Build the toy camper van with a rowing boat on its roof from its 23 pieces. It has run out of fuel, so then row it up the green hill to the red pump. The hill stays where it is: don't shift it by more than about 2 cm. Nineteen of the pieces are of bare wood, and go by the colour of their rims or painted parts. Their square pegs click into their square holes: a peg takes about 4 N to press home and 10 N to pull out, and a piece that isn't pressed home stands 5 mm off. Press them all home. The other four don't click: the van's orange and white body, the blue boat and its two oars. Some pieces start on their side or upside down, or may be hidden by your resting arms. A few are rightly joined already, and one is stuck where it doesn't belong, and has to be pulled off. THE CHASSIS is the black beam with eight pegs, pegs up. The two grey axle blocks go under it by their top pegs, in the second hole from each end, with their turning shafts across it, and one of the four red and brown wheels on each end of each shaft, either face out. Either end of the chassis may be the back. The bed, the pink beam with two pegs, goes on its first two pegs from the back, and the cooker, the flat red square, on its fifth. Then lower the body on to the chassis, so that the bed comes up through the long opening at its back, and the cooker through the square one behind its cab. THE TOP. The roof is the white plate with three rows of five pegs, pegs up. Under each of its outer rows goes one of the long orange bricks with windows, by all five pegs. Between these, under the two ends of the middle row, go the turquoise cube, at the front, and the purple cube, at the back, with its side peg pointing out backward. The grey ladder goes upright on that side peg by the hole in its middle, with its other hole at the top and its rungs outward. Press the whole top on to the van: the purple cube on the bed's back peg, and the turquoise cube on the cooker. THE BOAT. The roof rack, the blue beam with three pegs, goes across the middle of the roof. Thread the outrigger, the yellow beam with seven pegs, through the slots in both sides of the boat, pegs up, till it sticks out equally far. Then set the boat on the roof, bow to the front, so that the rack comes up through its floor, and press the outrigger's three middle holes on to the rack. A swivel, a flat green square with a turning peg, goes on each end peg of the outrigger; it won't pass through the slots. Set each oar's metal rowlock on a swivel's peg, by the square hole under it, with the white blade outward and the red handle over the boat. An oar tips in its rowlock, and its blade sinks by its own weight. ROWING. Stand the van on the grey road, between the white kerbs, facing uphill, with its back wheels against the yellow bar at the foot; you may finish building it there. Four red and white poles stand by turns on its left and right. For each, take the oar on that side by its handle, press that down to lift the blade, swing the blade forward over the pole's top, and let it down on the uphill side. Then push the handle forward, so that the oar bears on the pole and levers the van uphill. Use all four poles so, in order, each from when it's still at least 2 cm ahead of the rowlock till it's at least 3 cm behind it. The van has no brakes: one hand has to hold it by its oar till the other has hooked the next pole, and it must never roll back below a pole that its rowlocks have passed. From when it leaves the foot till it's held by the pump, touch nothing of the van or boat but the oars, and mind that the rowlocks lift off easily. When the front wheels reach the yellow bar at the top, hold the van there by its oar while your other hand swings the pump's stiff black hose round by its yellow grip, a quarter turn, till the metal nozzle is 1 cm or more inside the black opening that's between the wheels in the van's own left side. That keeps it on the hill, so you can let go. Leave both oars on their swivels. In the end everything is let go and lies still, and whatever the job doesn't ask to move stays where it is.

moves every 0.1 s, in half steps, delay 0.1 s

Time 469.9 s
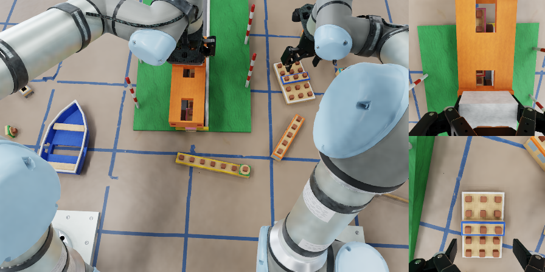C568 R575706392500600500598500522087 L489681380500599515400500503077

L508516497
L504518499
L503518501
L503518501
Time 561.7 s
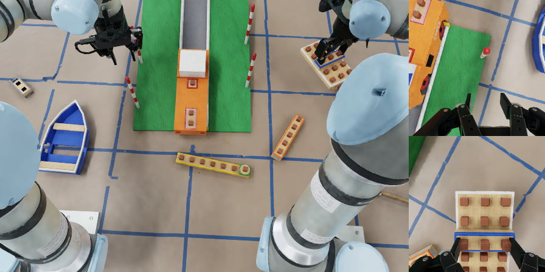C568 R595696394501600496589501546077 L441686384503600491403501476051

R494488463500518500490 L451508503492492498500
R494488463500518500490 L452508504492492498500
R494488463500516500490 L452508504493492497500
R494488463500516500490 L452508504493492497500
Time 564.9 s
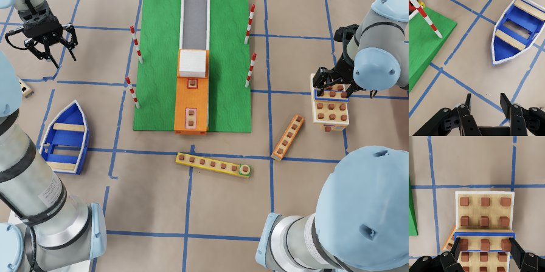C568 R589691358500600496600500493077 L395694387518594470413500450051

R494494460500518500490 L452512504494492495500
R494494460500518500490 L451512503494492495500
R493494461500516500490 L453510503494492495500
R493496461500516500490 L453510503494492495500
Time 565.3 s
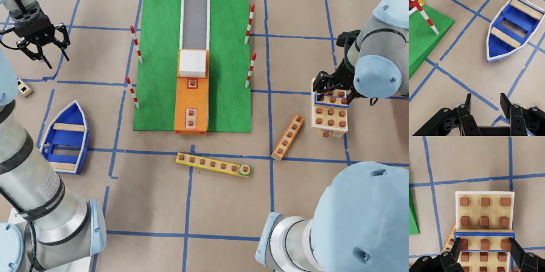C568 R588690353499600496599500486077 L389696387520593468415500447051

R493496461500516500490 L453512503493492497500
R494496460502516499490 L452512504493490497500
R493496459502518499490 L451512503493490497500
R493496459502518499490 L451512503494490495500
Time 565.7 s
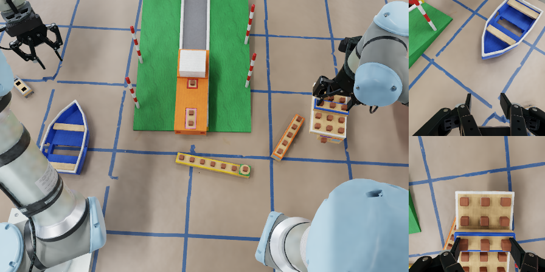C568 R588690349499600496598500479077 L384697388523591467417500444051

R493496459500518500490 L451512503494492495500
R493496459500516500490 L451512503494492495500
R493498461500516500490 L453512503494492495500
R493498461500516500490 L453512503494492495500
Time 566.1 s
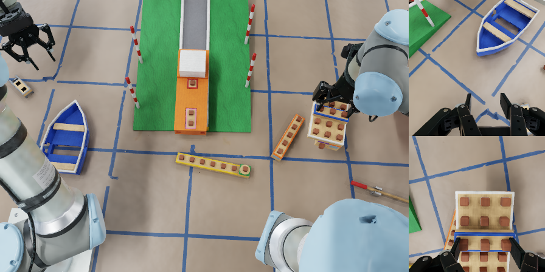C568 R587690344499600496596500472077 L378698388526590465419500441051

R493500461500516500490 L453514503494492495500
R493500459500516500490 L453514503494492495500
R493500459500516500490 L452514504494492495500
R493500459500516500490 L451514503495492496500
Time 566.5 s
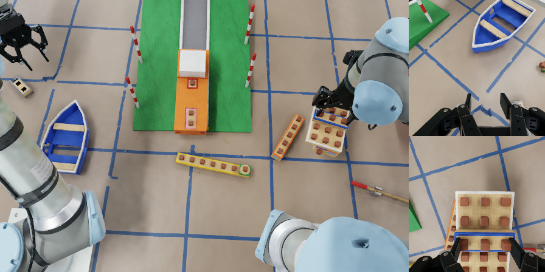C568 R586690339499600496594500466077 L373700388529589464421501438051

R493500459500518500490 L451514503495492496500
R493500459500518500490 L451514503495492496500
R493500459502516499490 L453514503494492495500
R493502461502516499490 L453514503494492495500
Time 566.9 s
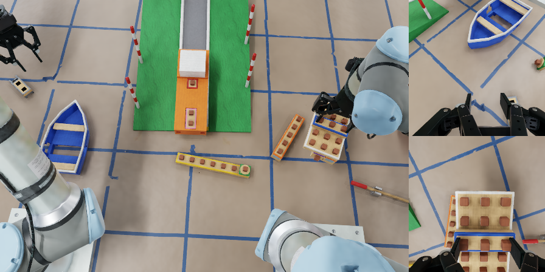C568 R585690334498600496591500460077 L367701389532587463423500436051

R493504466502514499490 L455514502494492495500
R494506467500514500490 L455516502494492495500
R496506469500512500490 L452516501494492495500
R494506470500512500490 L452516501494492495500
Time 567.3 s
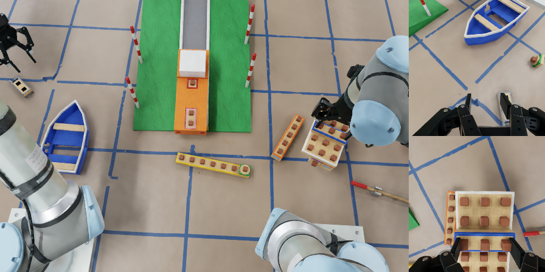C568 R584691330498600497589500454077 L361703389535586462425500433051

R494506470500512500490 L452516501495492496500
R494506470500512500490 L452516501495492496500
R495506472500512500490 L455516502495494496500
R496508476500510500490 L457516501495494496500
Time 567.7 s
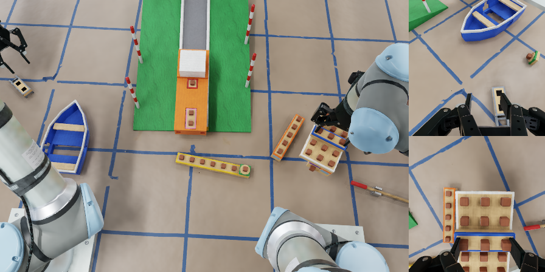C568 R584692326498600497587500450077 L356705389537584461428500431051

R497508482500508500490 L461516500497494495500
R498510487 L463516499497494495500
R498510490 L467516498497494495500
R499508491 L470516499497494495500
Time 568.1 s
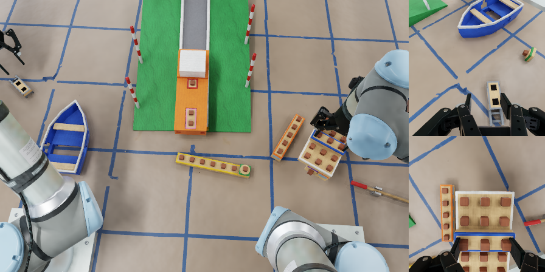C568 R583693324498600497585500447077 L351706389540583461429500429051

R500508493 L473514499497494495500
R500506493 L476514500498496497500
R499506496 L478512500498496497500
R499504496 L480510499
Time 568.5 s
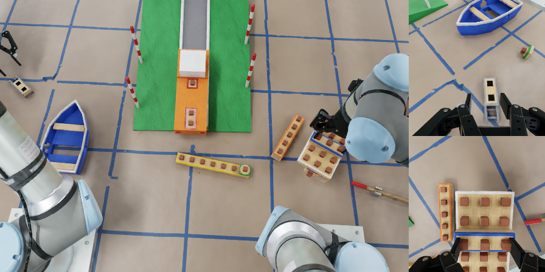C568 R583694323498600497584500446077 L348708389542582460431501428051

R499504496502502499490 L483510500
R499504496 L484508499496498498500
R501502497 L487508499
L489508498
